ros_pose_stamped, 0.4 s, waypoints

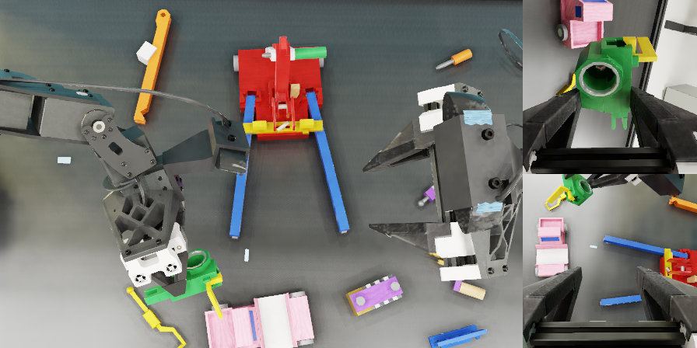R -21 -102 265, 0 75 -67, 99 11 13, 46. L -79 90 135, -61 -29 -74, -72 -19 67, 38. Camera -149 -10 780, 27 2 -96, 3 -100 -1
right_pose: {position: {x: -0.0207, y: -0.1024, z: 0.2654}, orientation: {x: -0.588, y: -0.698, z: -0.313, w: 0.264}}
right_gripper: {position: 0.0462}
left_pose: {position: {x: -0.0791, y: 0.0898, z: 0.1354}, orientation: {x: 0.752, y: -0.551, z: -0.169, w: 0.320}}
left_gripper: {position: 0.0378}

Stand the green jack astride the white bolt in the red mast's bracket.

right_pose: {position: {x: -0.1106, y: -0.0510, z: 0.3042}, orientation: {x: -0.526, y: -0.750, z: -0.332, w: 0.224}}
right_gripper: {position: 0.0472}
left_pose: {position: {x: -0.1006, y: 0.0307, z: 0.2103}, orientation: {x: 0.604, y: -0.609, z: -0.231, w: 0.459}}
left_gripper: {position: 0.0000}
